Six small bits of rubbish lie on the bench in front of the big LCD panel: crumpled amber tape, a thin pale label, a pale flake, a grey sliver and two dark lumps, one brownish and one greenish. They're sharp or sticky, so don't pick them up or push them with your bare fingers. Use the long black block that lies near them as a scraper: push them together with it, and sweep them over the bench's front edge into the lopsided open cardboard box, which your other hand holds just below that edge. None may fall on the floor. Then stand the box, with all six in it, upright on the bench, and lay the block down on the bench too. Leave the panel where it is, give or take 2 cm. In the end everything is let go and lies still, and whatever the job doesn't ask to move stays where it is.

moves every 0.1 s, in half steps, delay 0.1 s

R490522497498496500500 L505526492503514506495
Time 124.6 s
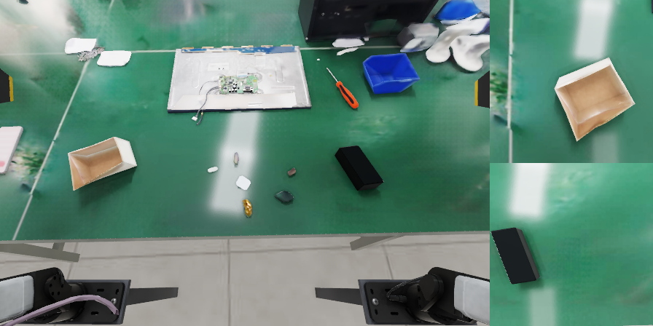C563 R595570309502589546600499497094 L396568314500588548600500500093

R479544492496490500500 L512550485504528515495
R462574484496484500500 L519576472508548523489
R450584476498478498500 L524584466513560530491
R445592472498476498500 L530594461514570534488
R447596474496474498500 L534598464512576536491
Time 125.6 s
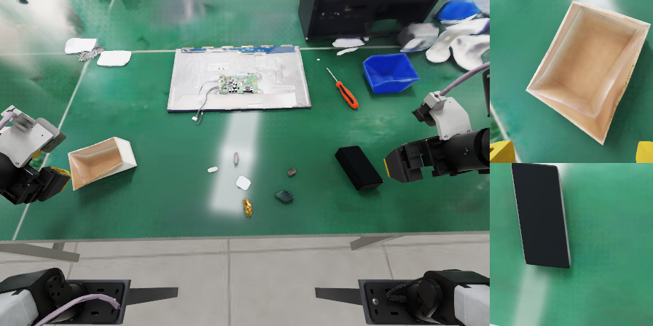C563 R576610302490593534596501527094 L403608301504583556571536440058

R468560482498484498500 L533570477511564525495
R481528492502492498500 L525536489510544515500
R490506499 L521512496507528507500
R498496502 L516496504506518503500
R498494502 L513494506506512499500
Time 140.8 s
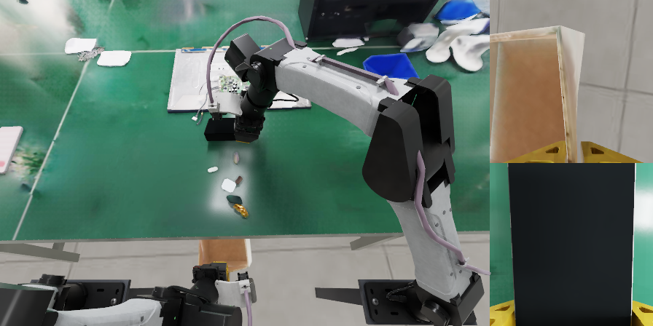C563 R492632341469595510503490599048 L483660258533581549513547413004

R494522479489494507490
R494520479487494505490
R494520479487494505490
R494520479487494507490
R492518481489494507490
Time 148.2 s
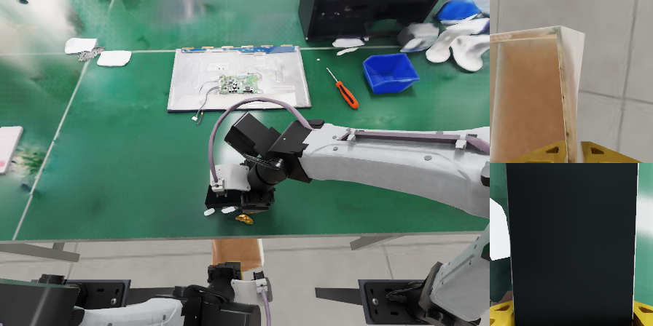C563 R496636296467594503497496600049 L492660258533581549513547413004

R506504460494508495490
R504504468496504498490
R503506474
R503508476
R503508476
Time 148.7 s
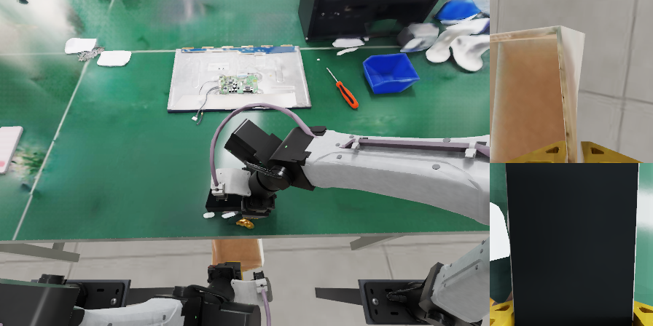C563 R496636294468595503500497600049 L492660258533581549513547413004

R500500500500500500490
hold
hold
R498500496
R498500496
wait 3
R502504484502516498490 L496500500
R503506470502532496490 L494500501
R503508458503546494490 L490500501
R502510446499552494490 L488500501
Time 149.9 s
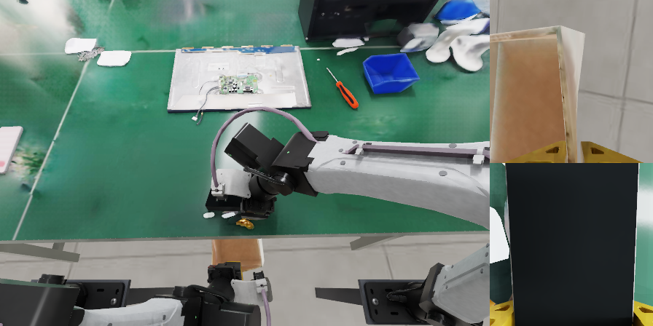C563 R496636291469595511513493599049 L492660258533581549513547413004

R502510444496556496490 L484500500
R502510446496560498490 L482500500
R502510446496560500490 L482500502
R500510448496562500490 L486496500
R497510451496562500490 L488494501
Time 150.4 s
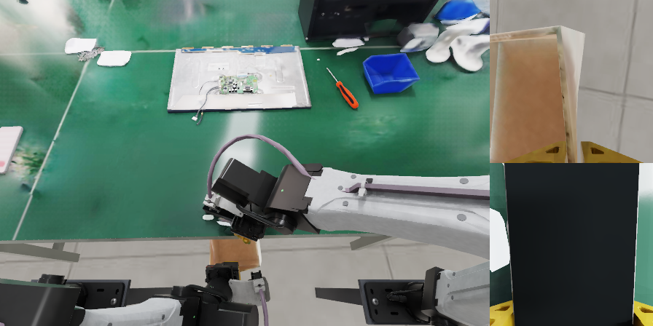C563 R495636283475595520541491591048 L490661258532581549513547413004

R495510453496562500490 L492494501
R496510467496546502490 L494492501
R496508483498530502490 L496492502
R489508513498512500490 L496492502
R482506534500502498490 L496492502
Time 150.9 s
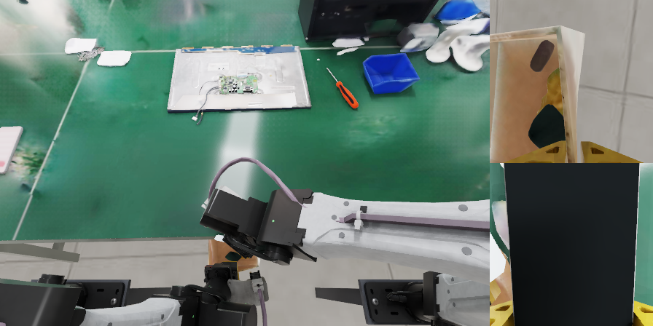C563 R494636278480595523561493579048 L489662258532581549513547413004

R477506546500480498490 L494492499
R476506554502462500490 L496492500
R477506560506448501490 L498490502
R479506564508440499490 L500490502
R479506564510438497490 L500490500
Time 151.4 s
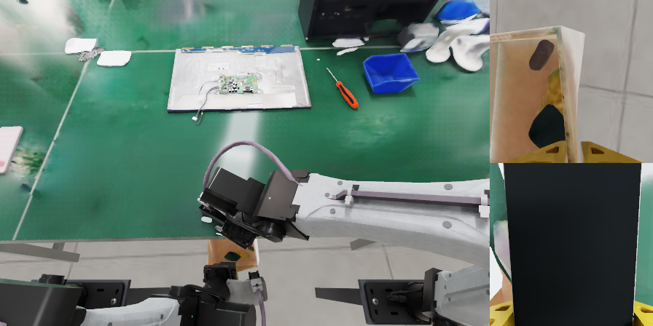C563 R491636284474596513540499591049 L489662258531582549513547413004

R481506562510438499490 L500490500
R485508547510456499490 L500490500
R490508535510472499490 L500490500
R493508527510486497490 L500490500
R495508528510494497490 L500490500
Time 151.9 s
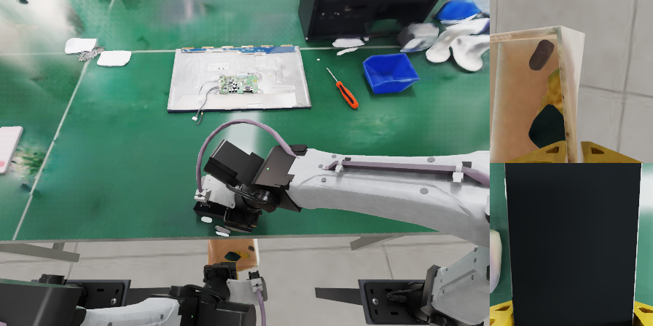C563 R490636287470595507518499598048 L489662258531582549513547413004

R497508528510500497490 L500490500
R497508528508502497490 L500490500
R497508528508502497490 L502492500
R497508528508502497490 L502496502
R497508528508504497490 L500498502
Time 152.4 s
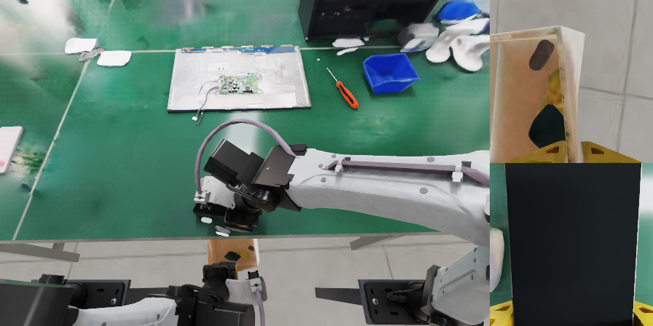C563 R490636287470595507517498599048 L489661258532581549513547413004

R497508528508504497490
R497508528508504497490
R497508530508504497490
R497508528508504497490
R497508528508504497490
R497508528508504497490
R497508528508504497490
R497508528508504497490
R497508528508504497490
R497508528508504497490
R493508511508492497490 L480498500
R491508495508482497490 L460498500
R488508481508476499490 L448500500
R489508471506474499490 L448500498
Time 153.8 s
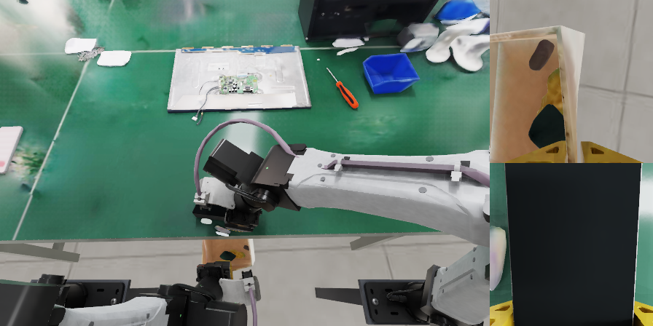C563 R489636287470595506512497599048 L483660258533581549514547413004

R490510461506478497490 L468500496
R492510449504482498490 L486500498
R493512437500486498490
R494512427494486499490
R495512417490486499490
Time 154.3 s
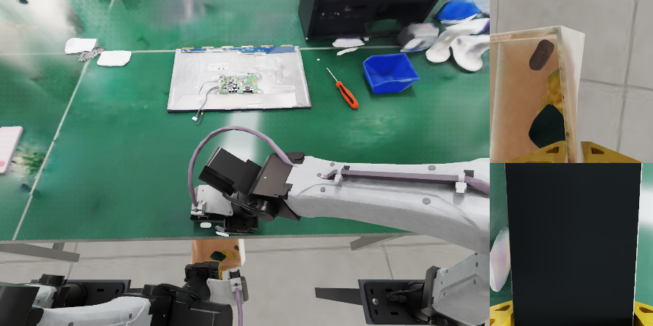C563 R488636284470595512503488599048 L479660258533581548513547413004

R500514411488486499490
R504486428482492502490
R510460449477496506490
R523442476477500510490
R526424505484502516490
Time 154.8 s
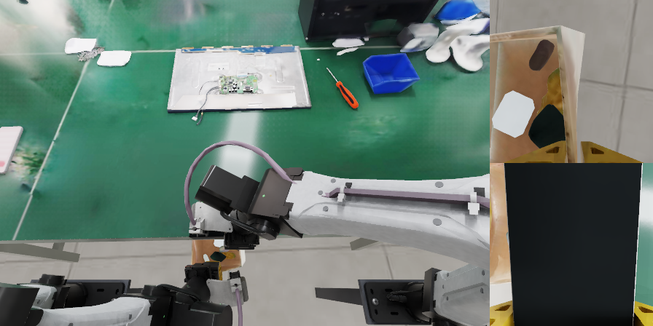C563 R490635275473596502499497600049 L479660258533581548514547413004

R548430538492502519490
R574446557498502516490
R600468559501498510490
R608480558503494508490
R610480558503490508490
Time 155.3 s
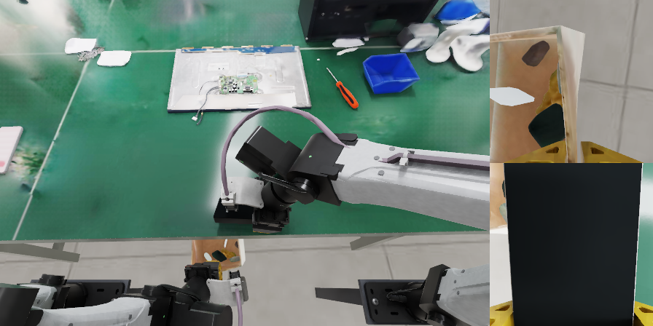C563 R507630287469595499506503600048 L479660258533581549514547413004

R608478558505488509490
R589478548507488511490
R572480538507486511490
R538478516505486511490
R512478503505488509490
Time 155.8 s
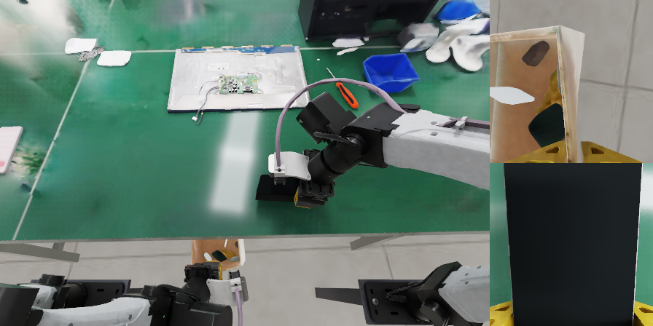C563 R527631299468595498504503600048 L479660258533581549514547413004

R497478494505490509490
R495478493503496508490
R497478494503498508490
R496478496503498506490
R496478496503498506490
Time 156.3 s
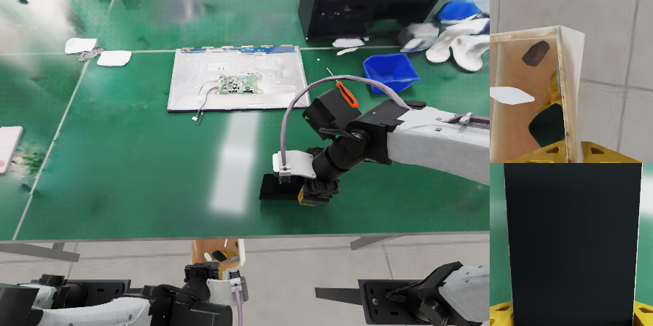C563 R527630299468595498502503600048 L479660258533581549514547413004

R496478496503498506490
R496478496503500506490
R496478496503500506490
R496478496503500506490
R496478496503500506490
R496478496503500506490
R496478496503500506490
R496478496503500506490
R496478496503500506490
R496482496503500506490
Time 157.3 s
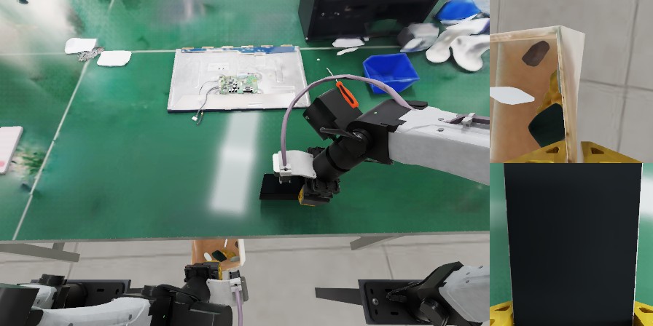C563 R527628298466594499501501600048 L479660258533581549514547413004

R498490496
hold
hold
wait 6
R503514506 L499500470
R509526509 L499498439
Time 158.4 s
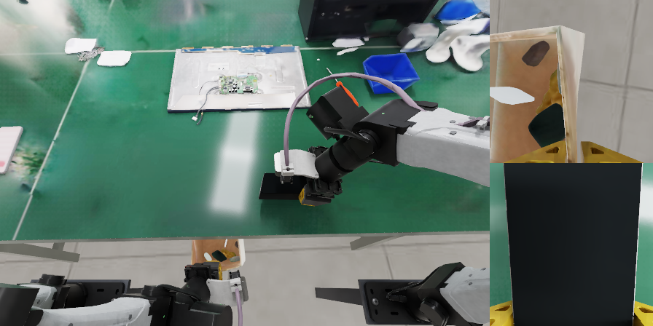C563 R527628298465594499501501600048 L479660257533581549513547413004

R511536513 L502478428
R513542511 L515454435499494492497
R509542507 L523412460500490486497
R508544501494496495490 L529372475496490479497
R506544499494496495490 L534346486496492477497
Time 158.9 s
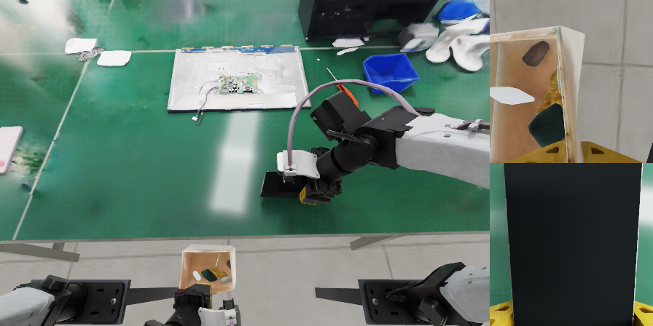C563 R528632300463593501502499600048 L474653246526583550507550414004

R504542500494498497490 L534342486496494477497
R506534501494498497490 L527354493496496481497
R506528499494498495490 L522364502496498483497
R504522500496498496514 L518398536496498485497
R502522500496498496500 L515426564497498488497
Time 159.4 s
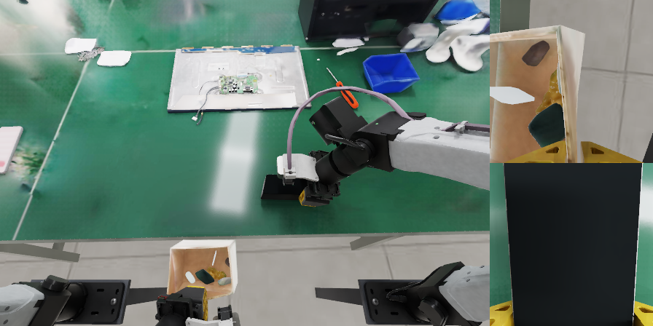C563 R528635300463593501502500600049 L477627246531581549512548413004

R504522500496498496517 L505456603
R504522498494498495506 L499476617498506498497
R512500499494498495512 L488492625500512504497
R520480500496498496509 L482502623499516510497
R526452505498498496514 L488504611499520510497
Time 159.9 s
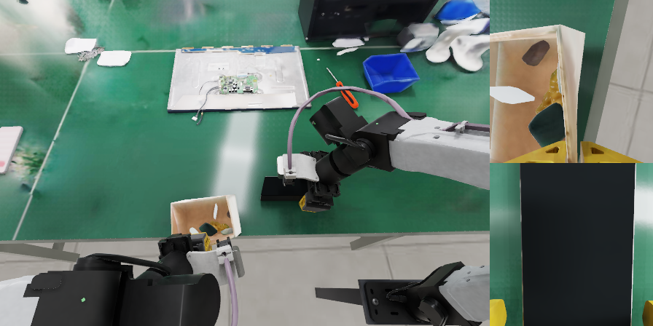C563 R530635297465593497502504600075 L477622273531579553523548415004

R520424518506498501511 L491504602497522508497
R519402528512498503511 L496526568495522508497
R527398525510496503506 L500550540495520508497
R526412523510496501506 L501562512493518507497
R522426523510496501500 L498556500493514505497
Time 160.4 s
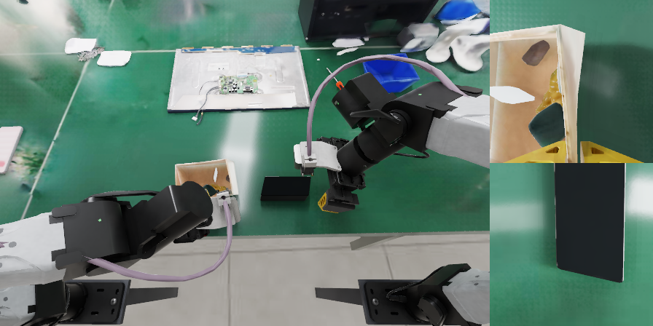C563 R537617298464593497503505600093 L476628290532580552517549414004

R510456519508496501500 L498544496494510501497
R504476519506496501500 L498538496494508501497
R500490514 L498526496494506501497
R500492514 L498514496494504499497
R500492514 L496512496494504501514
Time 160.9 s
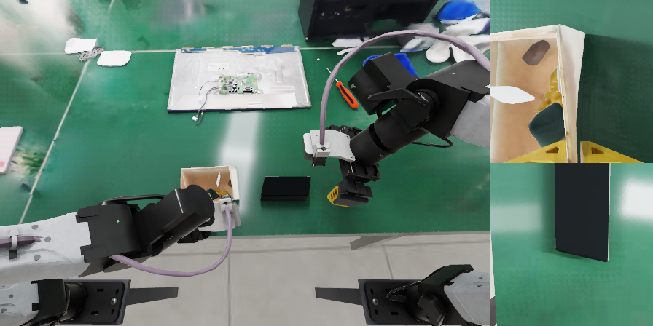C563 R537613298463593498502503600094 L476632290533579551515549414004

R500492514 L496512496494504501500
R500492514 L496512496494504501500
R500492514 L496510496494504501491
R500494514 L498508496494504499491
R503498512 L498508496494504499500
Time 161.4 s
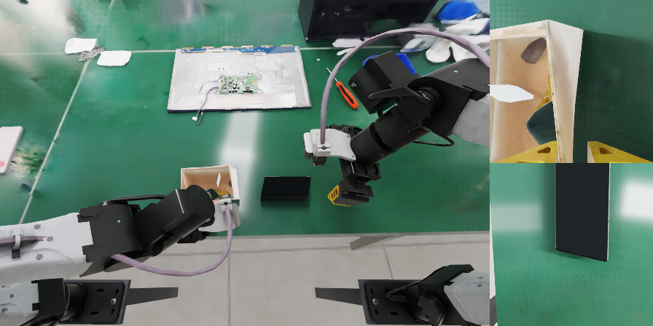C563 R537612299463593498501502600094 L476633290532580551515549414006

R503502508 L499508494494504499500
R501504506 L499508494494504499500
R501504506 L499508494494504499500
R502504504 L499506494494504499517
R501504506 L499504494494504499517
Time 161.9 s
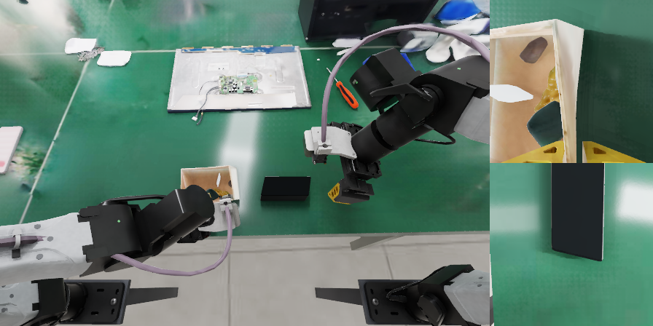C563 R537612299463593499501502600094 L476633290532580551515549414018

R501504506 L488478481494504499510
R502504504 L479452468494504499500
R502506504 L482418464497502494509
R502506504 L494396467499502488508
R502506504 L504384478502500484523
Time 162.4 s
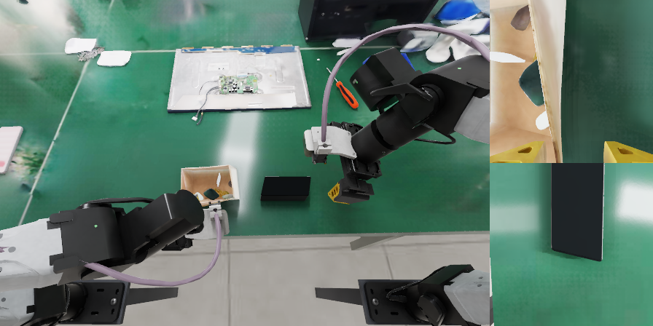C563 R537612299463593499501502600094 L469627284528584547510546412031

R502506504 L507380489502498484519
R502506504 L507386495502498484524
R502506504 L505394494502498486516
R502506504 L506424497501500488508
R502506502 L510450499501500488500
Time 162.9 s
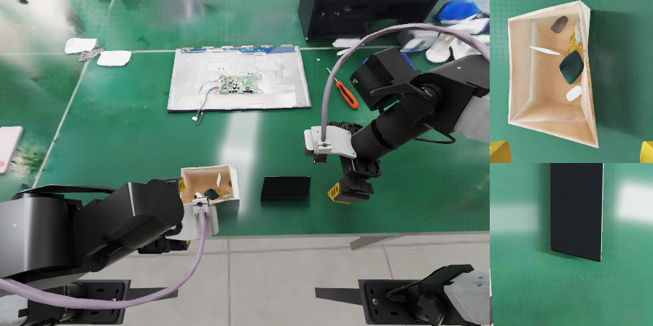C563 R537612300463593499501502600094 L468608282530582548512547413066

R504504502 L508472499501500490500
R504502502 L504476496501500492500
R502502502 L504476496501500492500
R502504502 L506476497499500492500
R504504502 L504476498499500492500
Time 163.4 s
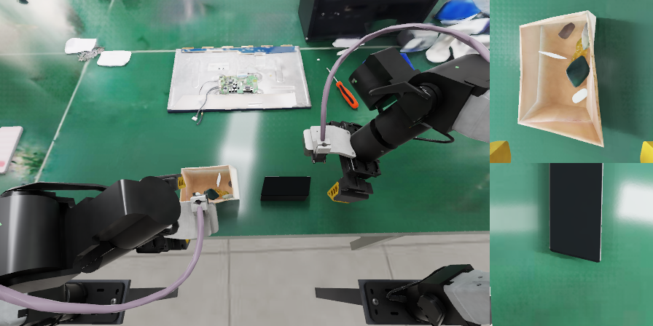C563 R537612300463593499501502600094 L468608282530582549512547413066

R504504500 L504476498499500492500
R504504500 L506476499499500492500
R504504502 L506476497499500492500
R504504502 L504476498499500492500
R504504502 L506476499499500492500
R504504502 L506476499499500492500
R504504502 L506476499499500492500
L506476499499500492500
L506476499499500492500
L506480499499500492500
L504486496499502494500
L502494496
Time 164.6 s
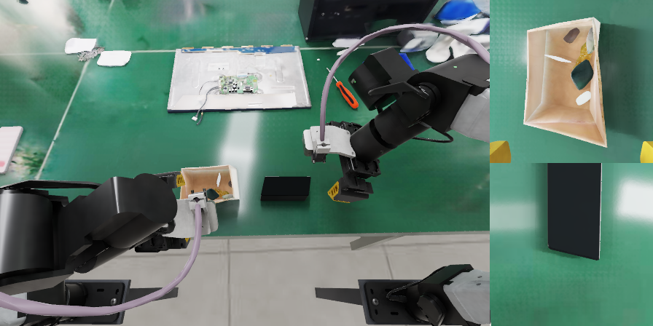C563 R538612300464593499501502600094 L468605282532581549513548413066

L500498496
L502498496
L502498496
hold
hold
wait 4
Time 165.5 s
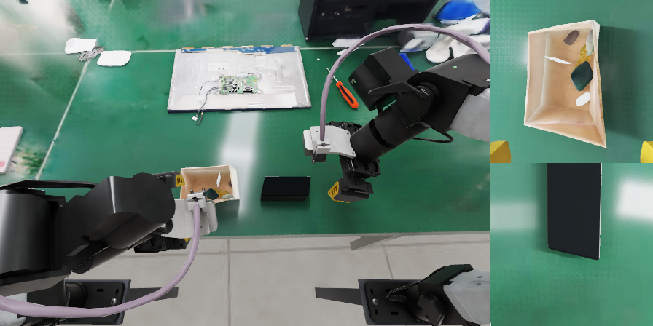C563 R538612300464593499501502600094 L469605282533581549513547413066

hold
hold
hold
hold
hold
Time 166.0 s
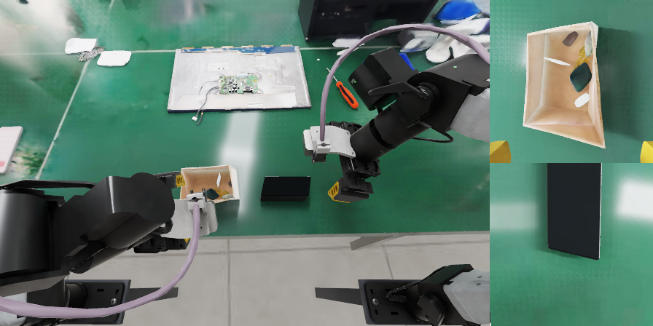C563 R538612300464593499501502600094 L469605282533581548513547413066

hold
hold
hold
hold
hold
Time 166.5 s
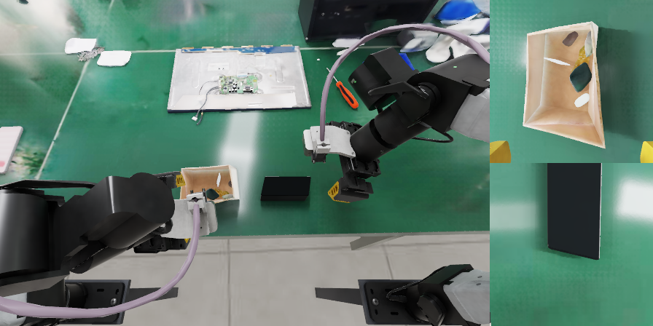C563 R538612300464593499501502600094 L469605282533581548513547413066

done
